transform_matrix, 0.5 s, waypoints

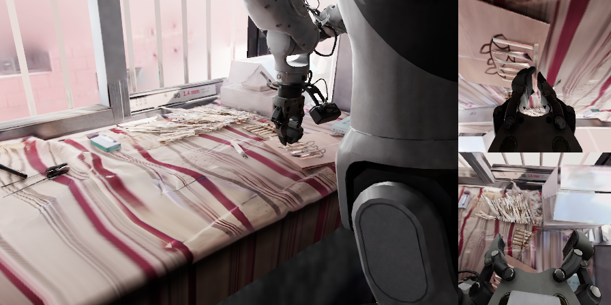R 459 -243 224, 82 13 -56, 14 -99 -3, 121. L 279 -56 50, -1 0 -100, 6 100 0, 4. Camera -286 621 397, 69 -60 -40, -65 -76 1
right matrix: 0.554 0.136 0.822 0.459 0.053 -0.990 0.128 -0.243 0.831 -0.028 -0.556 0.224; gripper: 0.121
left matrix: -0.998 0.056 -0.009 0.279 0.056 0.998 -0.002 -0.056 0.009 -0.002 -1.000 0.050; gripper: 0.004

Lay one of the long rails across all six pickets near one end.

left matrix: -0.968 0.251 -0.005 0.279 0.251 0.968 -0.003 -0.085 0.005 -0.004 -1.000 0.039; gripper: 0.000
